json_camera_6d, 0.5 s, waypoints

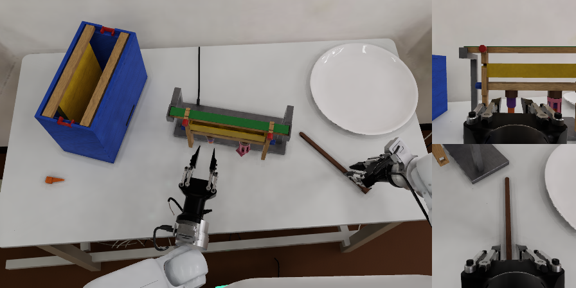R 359 72 1118, -33 4 94, 72 -63 28, 28. L -24 18 1044, 19 -90 40, 98 17 -8, 38. Camera 1081, 0 -40 -91
{"right": {"position": [0.359, 0.072, 1.118], "rotation": [-0.605, -0.776, -0.179, 0.725, -0.630, 0.280], "gripper": 0.028}, "left": {"position": [-0.024, 0.018, 1.044], "rotation": [-0.005, -0.404, -0.915, 0.982, 0.173, -0.081], "gripper": 0.038}}

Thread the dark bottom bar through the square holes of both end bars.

{"right": {"position": [0.353, 0.073, 1.136], "rotation": [-0.606, -0.775, -0.179, 0.725, -0.630, 0.278], "gripper": 0.028}, "left": {"position": [-0.025, 0.018, 1.044], "rotation": [-0.005, -0.404, -0.915, 0.982, 0.173, -0.082], "gripper": 0.038}}
